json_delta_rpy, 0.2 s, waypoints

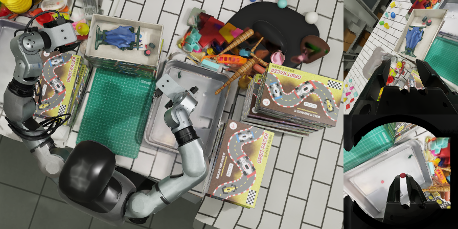R 361 -92 123, 30 23 -93, 91 -36 20, 12. L 368 247 276, 63 -29 -72, -70 -61 -37, 54. Camera 143 -160 1256, 13 5 -99, 41 -91 0

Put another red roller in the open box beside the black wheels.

{"right": {"position": {"x": 19.7, "y": 16.4, "z": 35.1}, "rotation": {"roll": 5.1, "pitch": -4.7, "yaw": -10.7}, "grip": 0.00}, "left": {"position": {"x": -0.2, "y": -0.1, "z": 0.0}}}
